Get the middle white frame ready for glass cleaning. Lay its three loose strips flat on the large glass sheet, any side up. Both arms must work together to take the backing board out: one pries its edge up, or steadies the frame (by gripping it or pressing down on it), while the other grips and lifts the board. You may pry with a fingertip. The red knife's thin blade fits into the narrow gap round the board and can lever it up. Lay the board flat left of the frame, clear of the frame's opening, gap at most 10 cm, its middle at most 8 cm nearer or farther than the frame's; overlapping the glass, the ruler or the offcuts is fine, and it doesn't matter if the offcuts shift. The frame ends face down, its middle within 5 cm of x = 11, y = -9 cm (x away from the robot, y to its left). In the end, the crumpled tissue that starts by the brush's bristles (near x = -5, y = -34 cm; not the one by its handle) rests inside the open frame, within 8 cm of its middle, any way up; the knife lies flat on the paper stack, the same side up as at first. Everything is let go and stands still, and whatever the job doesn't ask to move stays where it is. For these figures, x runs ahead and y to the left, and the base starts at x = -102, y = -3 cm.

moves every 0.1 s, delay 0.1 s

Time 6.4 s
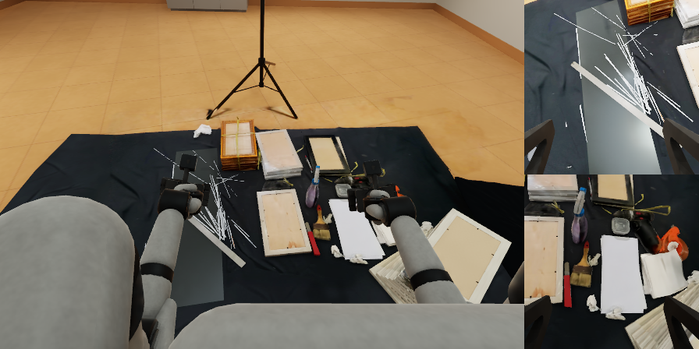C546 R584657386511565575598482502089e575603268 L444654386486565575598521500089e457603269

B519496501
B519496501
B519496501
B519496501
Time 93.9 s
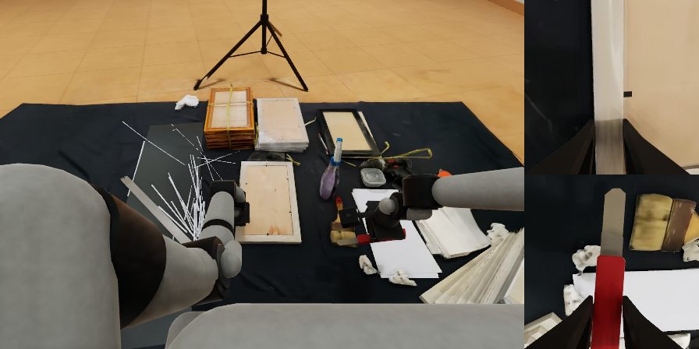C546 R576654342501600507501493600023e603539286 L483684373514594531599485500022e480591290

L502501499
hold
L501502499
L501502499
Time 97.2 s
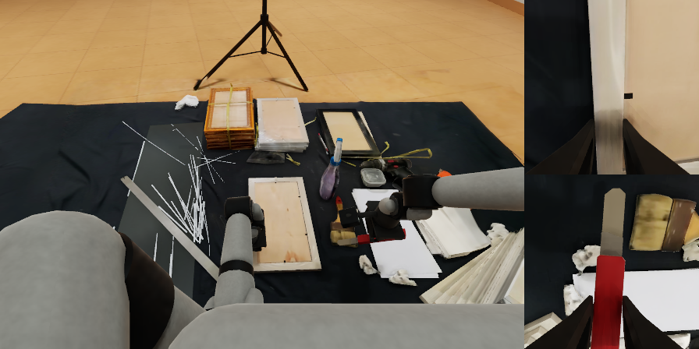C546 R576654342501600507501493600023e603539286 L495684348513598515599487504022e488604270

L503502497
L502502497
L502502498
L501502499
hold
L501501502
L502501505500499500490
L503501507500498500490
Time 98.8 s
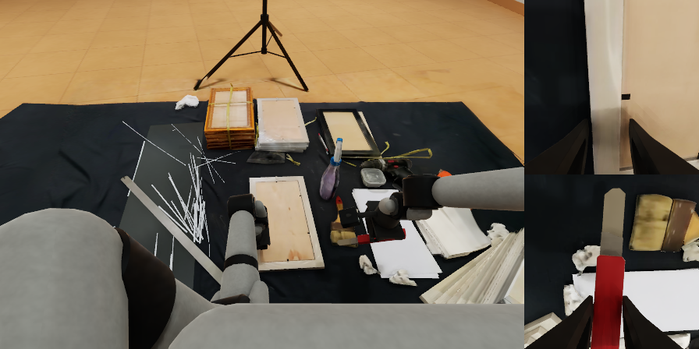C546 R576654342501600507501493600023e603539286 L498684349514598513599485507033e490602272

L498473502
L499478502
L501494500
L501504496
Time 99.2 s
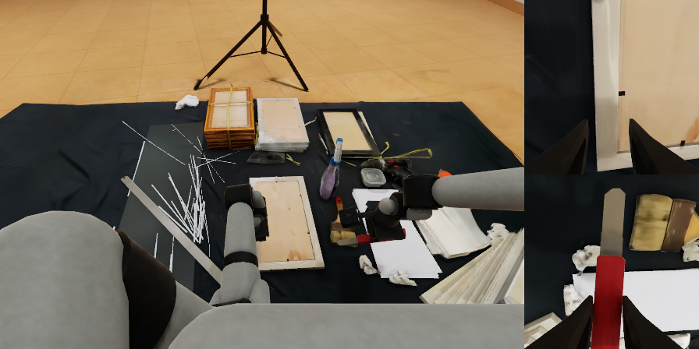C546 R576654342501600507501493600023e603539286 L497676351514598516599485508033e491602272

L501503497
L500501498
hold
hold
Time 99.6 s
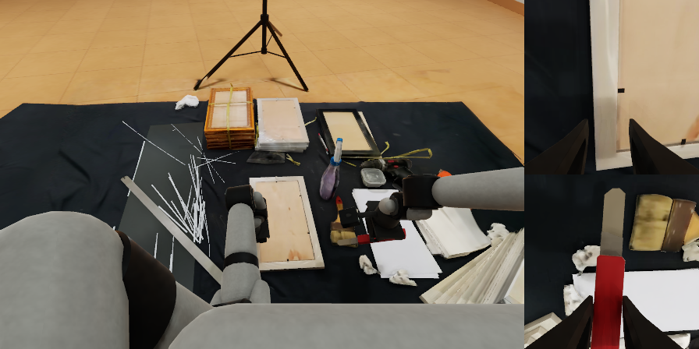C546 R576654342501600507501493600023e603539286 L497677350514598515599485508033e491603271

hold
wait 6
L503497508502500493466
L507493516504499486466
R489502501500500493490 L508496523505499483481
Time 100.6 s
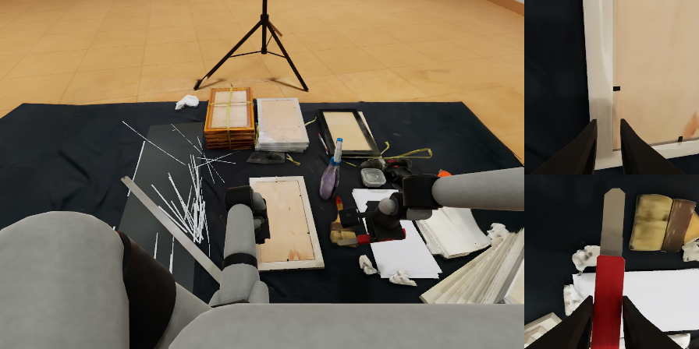C546 R576654342501600507501493600023e602539287 L499677351519597515598480507009e490602272

R477503503500500487490 L507501527505498483500
R461503504500498485490 L507510523505498483500
R452502505500496485490 L506513521506498484500
R457501504499497483490 L502513514504498488500
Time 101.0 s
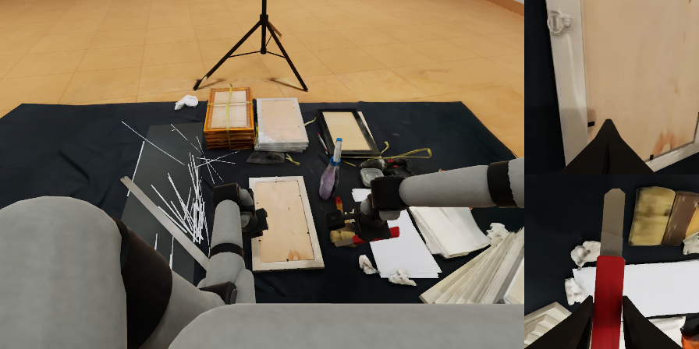C546 R571654342520598507501492600023e594542293 L503679359541589521590457506000e485600277

R460502504499498482490 L500510508503499491500
R460502505500498483490 L500505507503499494500
R459503503500498485490 L499503505502499497500
R471504499499498491490 L499501505
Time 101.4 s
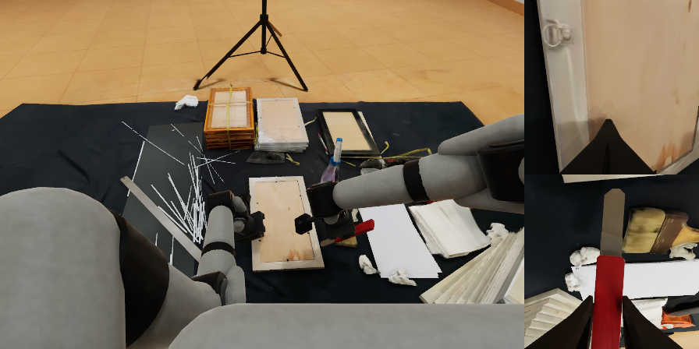C546 R557654344544589507498493600023e575549302 L504683361549584524585448505000e481599280

R476504498499499492490 L499500505
R483504500499500490490 L499500504
R483505500500500491490 L499501503
R477504498499499495490 L499501503
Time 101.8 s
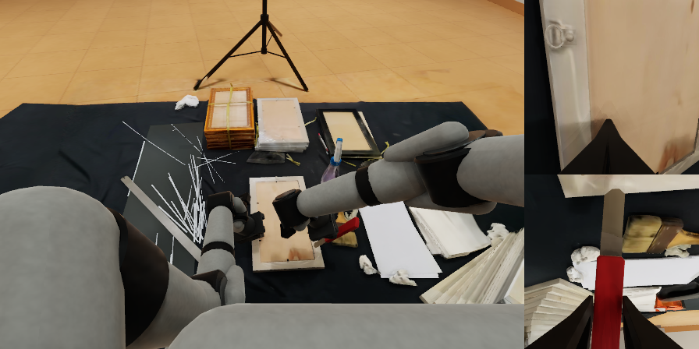C546 R550655345556582507497494600023e560553305 L504683361549584524585448505000e481599280

R485503498499499497490 L499501502
R492504499500499496490 L499502502
R494506499500500495490 L499502502
R493508497500500496490 L499503501
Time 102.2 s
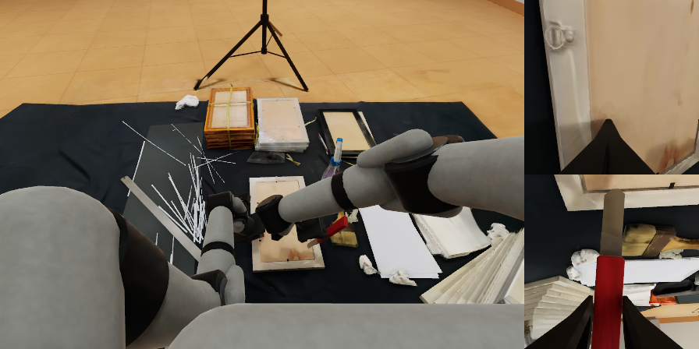C546 R546656345561579507495494600023e551555304 L504683361550583525585448505000e481599280

R488507497499500497490 L499502501
R491506497499500496490 L499502501
R494505498 L499503501
R495504497 L499504500
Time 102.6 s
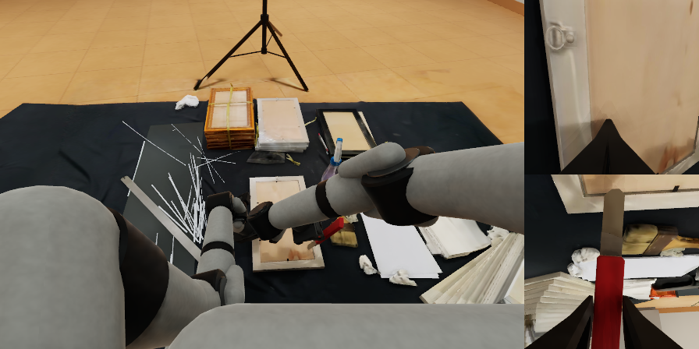C546 R544657345566575507495495600023e545558303 L504683362550583525585447505000e481599280

R498502498 L499504499
R499502499 L499504498
R500502499 L499504498
R500502499 L499504498
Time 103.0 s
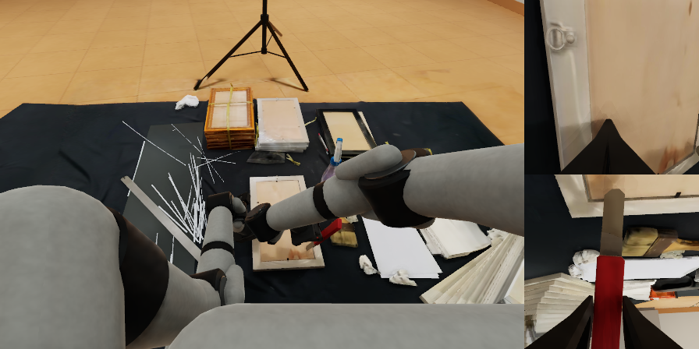C546 R543658345566575507495495600023e544559302 L504683362550583526585447505000e481598280

R499502498 L499504498
R499502499 L498504498
R499502499 L499504498
L499504498
L499504498
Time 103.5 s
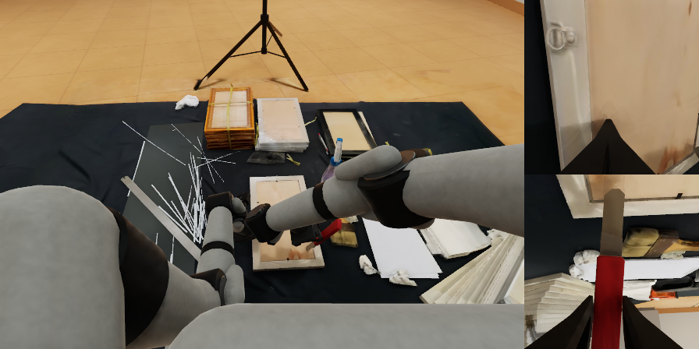C546 R543658344566575507495495600023e545559302 L504683362550582526585447505000e481598280

L499504498
L499503498
L499503498
L499503498
R505502499 L499504498
R510504499 L499504497
R510504499500500501490 L499503498
R512503500 L499503497
R508503500 L499503498
R505503501 L499503498
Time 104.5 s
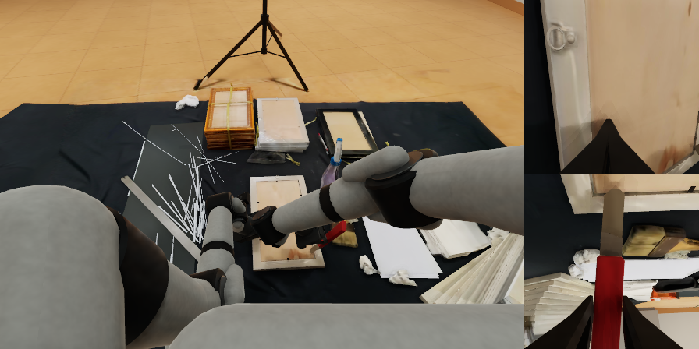C546 R546659343566575507494496600023e547559302 L504683362551582526584447505000e481598281

R505503500 L499503498
R506504499 L500503498
R504503500 L500503498
R502502500 L500503498
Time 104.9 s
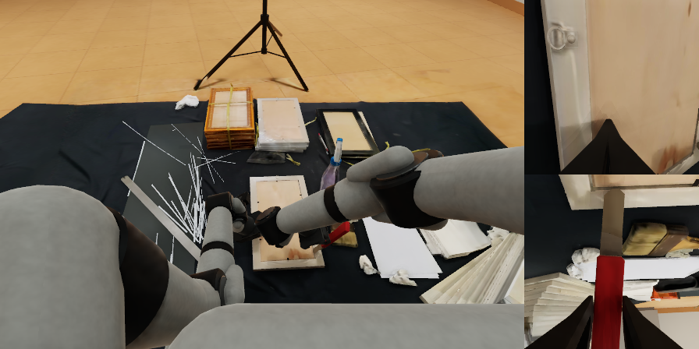C546 R549660344566575508494495600023e549559303 L504683362551582526584446505000e481598280

L500503498
R499502500 L500503498
L500503498
L500503498
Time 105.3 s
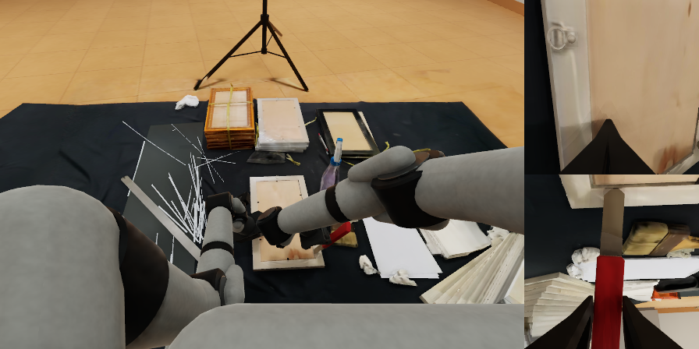C546 R549660344566575508494495600023e549559303 L504683362551582526584446505000e481598280

L500503498
L500503498
L500503498
L500503498
L500503498
L500503498
L500503498
L500503498
R501503500 L500503498
R502504500 L500503498
R503504500 L500503498
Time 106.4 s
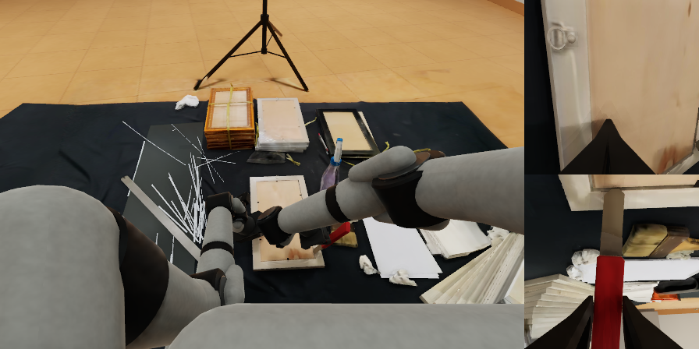C546 R549661343565576507494495600023e549560303 L504683362551582526584446505000e481598280

R505502501 L500503498
R505502502 L500503498
R504503502 L500503498
R502503501 L500503498
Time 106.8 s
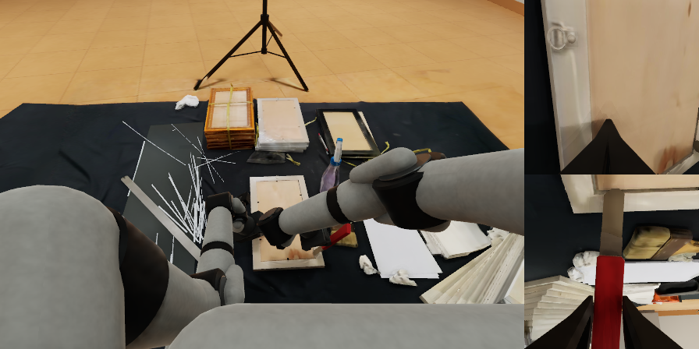C546 R549661343565576507494496600023e550560302 L504683362551582526584446505000e481598280

R501504501 L500502498
R500504501 L500503498
R500504501 L500503498
R499505501501499501490 L500503498
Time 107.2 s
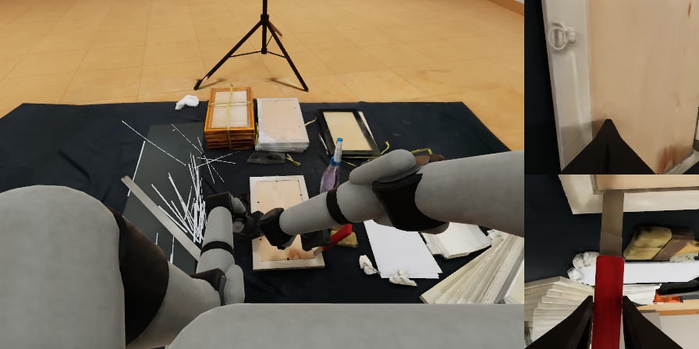C546 R550662343565576507495496600023e550561302 L504683362551582526584446505000e481598280

R498505500501498502490 L500503498
R494505500501497503490 L500503498
R492506499500496503490 L500503498
R492507498500496502490 L500503498
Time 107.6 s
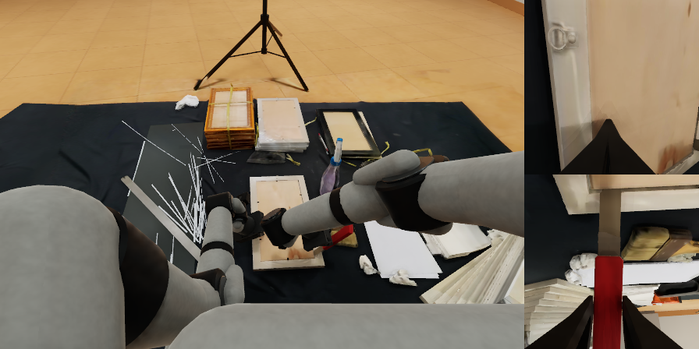C546 R551663344564576509494494600023e551561302 L504683362551582526584446505000e481598280

R492507497500496502490e495501499 L500503498
R493507497500497502490e495501499 L500502498
R491506498499497502490 L500502498
R491506497498498501490 L500503498
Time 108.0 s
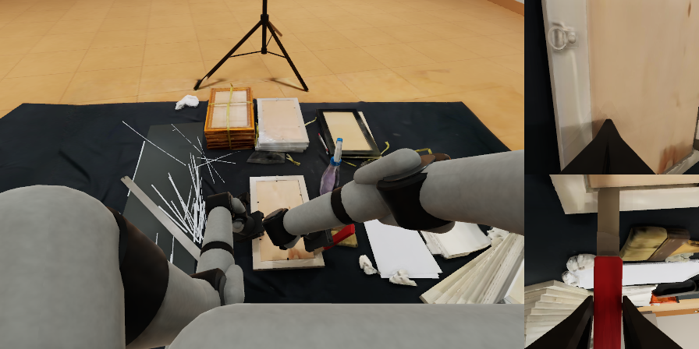C546 R551663344563576511492492599023e551560302 L504683362551582526584446505000e481598281

R490506497498498502490 L500502498
R489506497498498502490 L501502498
R492506497498498502490 L501502498
R492506497498498502490 L501502498
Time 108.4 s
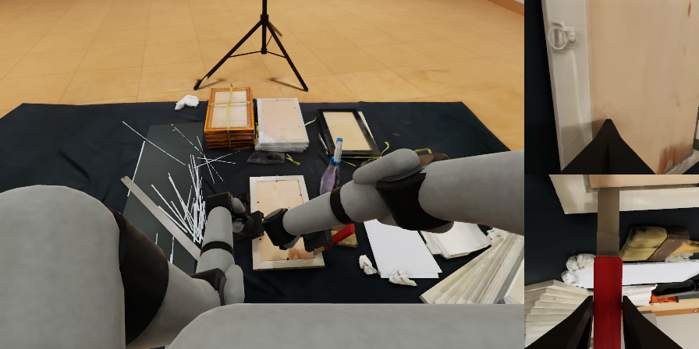C546 R551663344564576511492492599023e551560302 L504683362551582526584446505000e481598281

R492506497498498502490 L501502498
R492506497498498501490 L501502498
R492506497 L501502498
R490506496498498502490 L501502498
R490506496498498502490 L501502498
R491506496499498502490 L501502498
R493507495504492503490 L501502498
R495507493508486505490 L501502498
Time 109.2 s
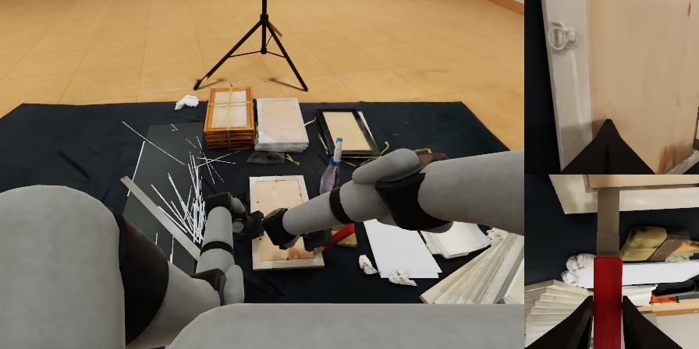C546 R551663344563576513490491599023e552561302 L504683362551582526584446505000e481598281

R499510488512491509490 L501503498
R501512483514497512490 L501502498
R501513484510501510490 L501502498
R510509486504506506493 L502502498
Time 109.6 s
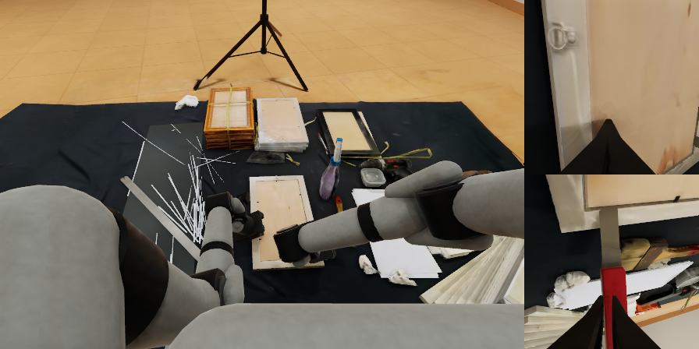C546 R548666341550580533483472594003e566565300 L504683362551582527584446505000e481598281

R511504494504507505500 L501502498
R510504494505507505500 L501502498
R500500500500500500500 L501502498
R500500500500500500500 L501502498
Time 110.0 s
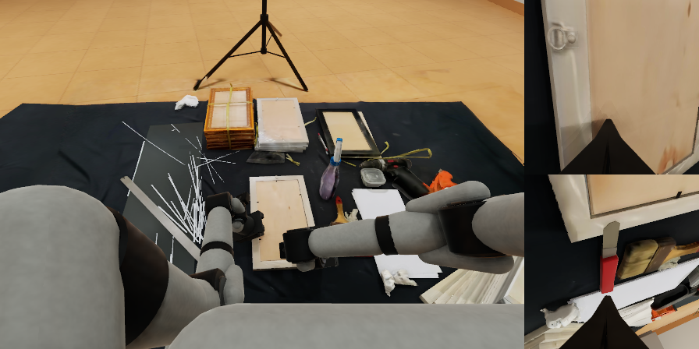C546 R551667339546582534493465593000e573570296 L504683362551582527584446505000e481598280

R499497505 L501502498
R498499502 L501502498
R501502498 L501502498
R501502498 L501502498
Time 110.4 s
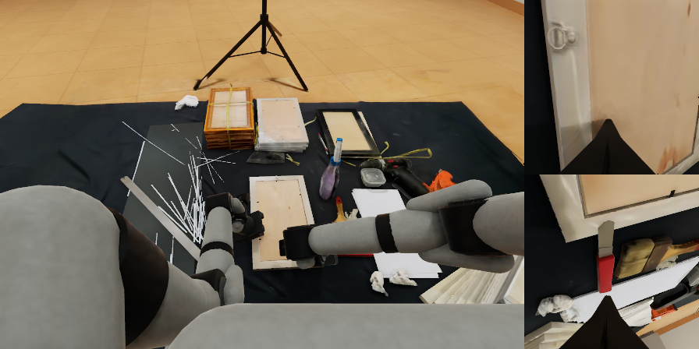C546 R550666340545582535495464593000e574570296 L504683362551582527584446505000e481599280

R501502498 L501502499
R504504499498498507538 L501502499
R506506501495497514538 L501502498
R515504505494499516529 L501502498
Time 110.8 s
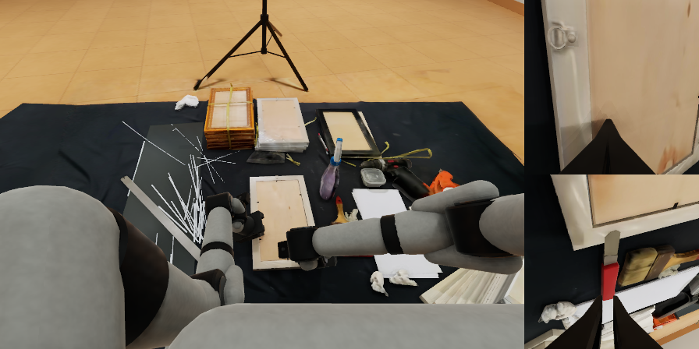C546 R548667339537586534494466594019e577568296 L504683362551582527584446505000e481599280

R518502508495499516508 L500502499
R514502507495499517500 L500502499
R514503504494499517500 L500502499
R514502505494499517500 L501502499
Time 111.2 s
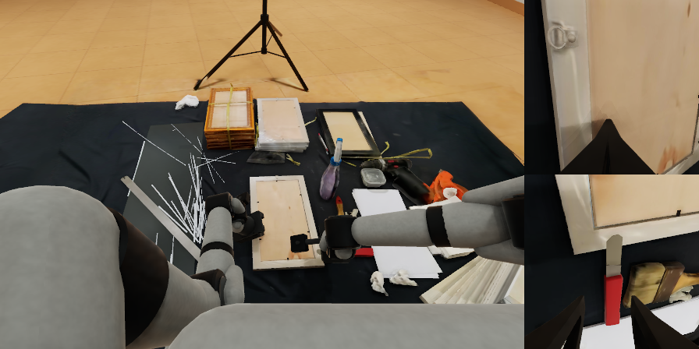C546 R552669341514595528498472596036e589561293 L504683362551582527584446505000e481599280

R514502505494498517500 L501502499
R514503505494498517500 L500502499
R516504505494499516500 L500502499
R517505504494499516500 L501502499
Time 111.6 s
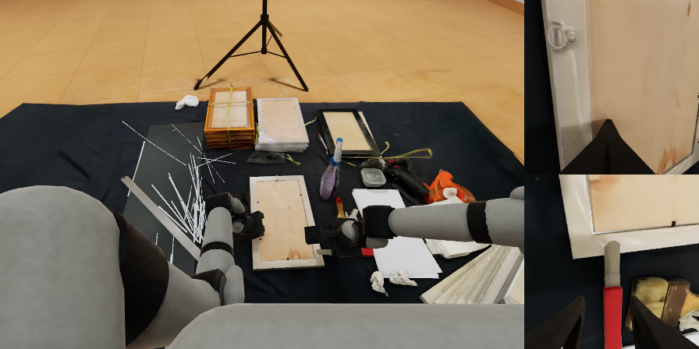C546 R554669343487597520500480598036e597557289 L504683362551582527584446505000e481599280

R514507500493498517500 L500502499
R514508500492498517500 L501502499
R514508500493498516500 L501502499
R509507498495499509500 L501502499
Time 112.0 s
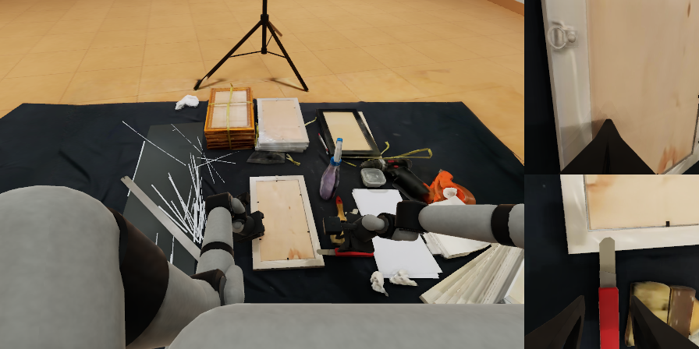C546 R559670345462592511500488599036e601558286 L504683362551582527584446505000e481599280

R506508496495499508500 L500502499
R503506500495499512500 L500502499
R507507501496500511500 L501502499
R501509498495498511500 L501502499
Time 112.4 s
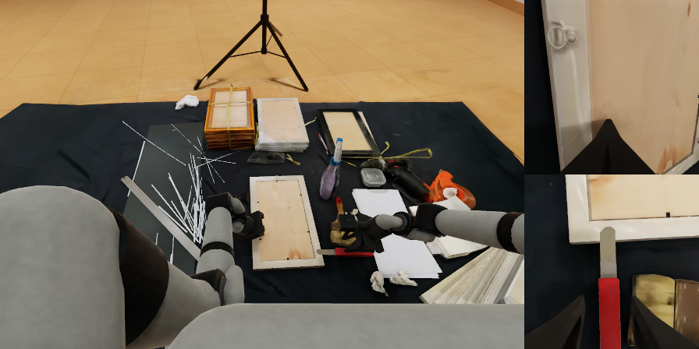C546 R564672346450586506501493600036e600563285 L504683362551582527584446505000e481599280

R495510497495497513500 L500502499
R497510498495498512500 L500502499
R496509494496498506500 L501502499
R495506494498499502500 L500502499
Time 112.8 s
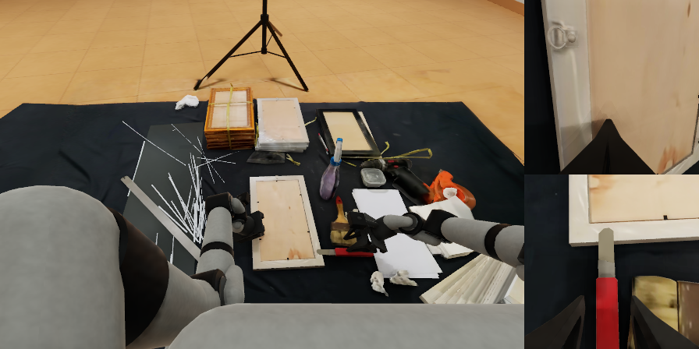C546 R565674346437578502500498600036e595571286 L504683362551582527584446505000e481599280

R495502497 L501502499
R496501499 L501502499
R497501499 L500502499
R497502499 L500502499
R497501499 L500502499
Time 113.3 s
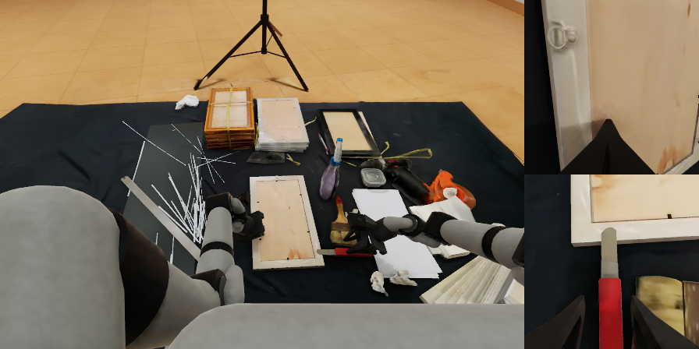C546 R564674346436577501500499600036e594572286 L504683362551582527584446505000e481599280

R498501499 L500502499
R501502499 L501502499
L500502499
L500502499
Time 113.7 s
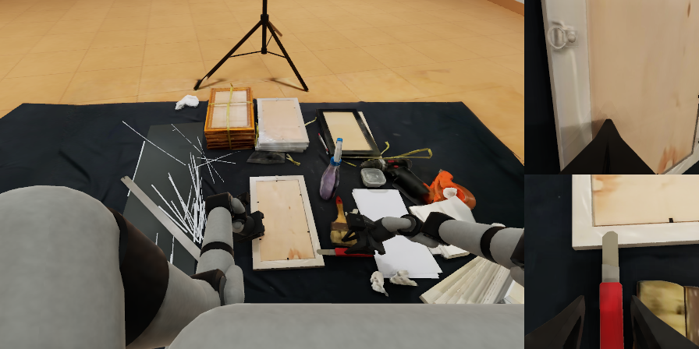C546 R563675345436577500499499600036e594572287 L504683362551582527584446505000e481599280

L501502499
L500502499
R502506501500499495500 L501502499
R505511502500498490500 L501502499
R506513505500499490500 L501502499
R504511509501500492500 L500502499
R502511507501501496500 L500502499
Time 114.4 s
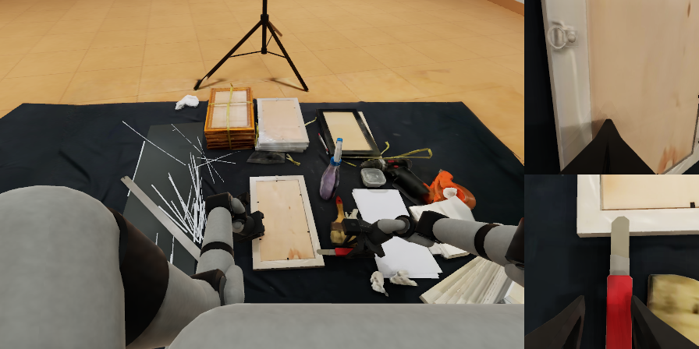C546 R564679344444583496496502600036e592572288 L504683362551582527584446505000e481599280

R502509506 L501502499
R502507504 L501502499
R500509499 L500502499
R499506499500500500463 L500502499
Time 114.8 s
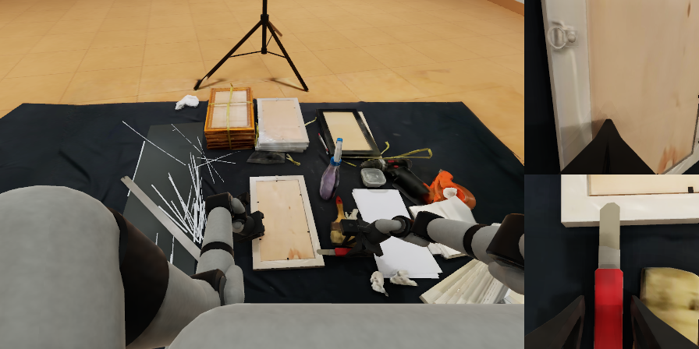C546 R566682346447585498497500600036e589574289 L504683362551582527584446505000e481599280

R499503500500500500463 L501502499
R500501501500500499477 L501502499
R501501500500500500477 L501502499
R502500502501501500477 L500502499
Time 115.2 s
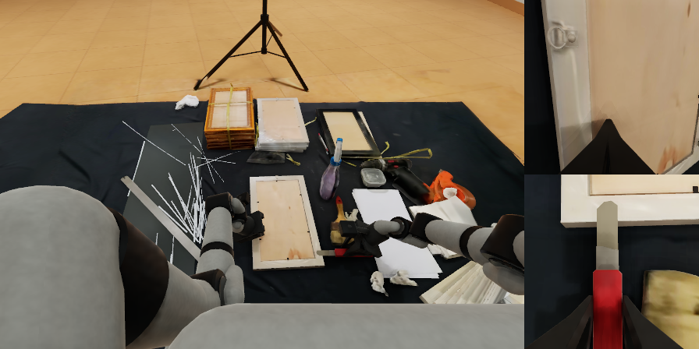C546 R565683346446584498496500600023e589574289 L504683362551582527584446505000e481599280

R502491501 L500502499
R502481502 L501502499
R505468506 L501502499
R511460511502502498490 L500502499
R511473510502501498490 L500502499
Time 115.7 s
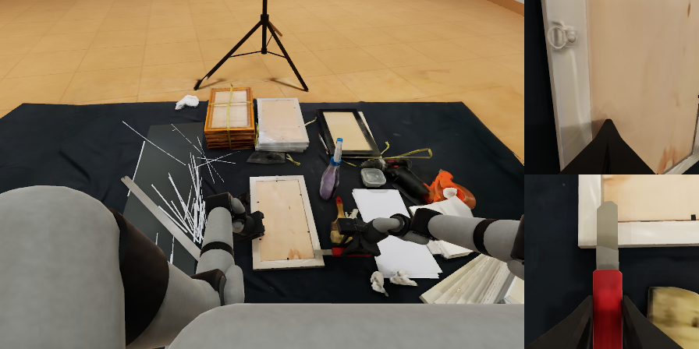C546 R562675344445583496495502600023e594569288 L504683362551582527584446505000e481599280

R508490507 L501502499
R504501501 L500502499
R502501500 L500502499
R502501500 L501502499
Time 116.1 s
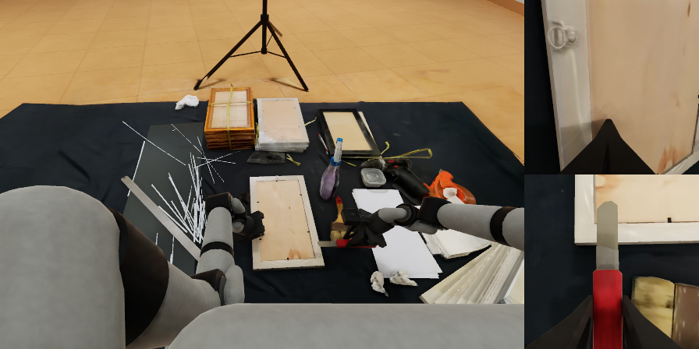C546 R564670346446584497495500600023e597563288 L504683362551582527584446505000e481599280

R502502501 L501502499
R502501501 L501502499
L500502499
L500502499
